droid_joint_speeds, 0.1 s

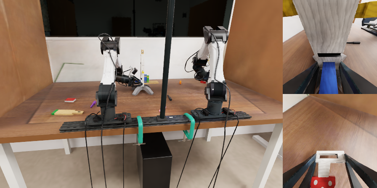R joints -13 116 69 -10 37 38, 427 -454 64, 29 -68 -68, -90 -43 6, 66. L joints -5 136 88 -28 74 76, 435 56 68, 0 -96 -27, -100 0 0, 44. Camera -597 174 378, 93 -11 -36, -12 -99 0

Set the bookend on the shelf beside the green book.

[0.12, 0.05, 0.29, -0.60, -0.23, 0.44, 0.45, 0.00, 0.00, 0.00, 0.00, 0.00, 0.00, 0.68]
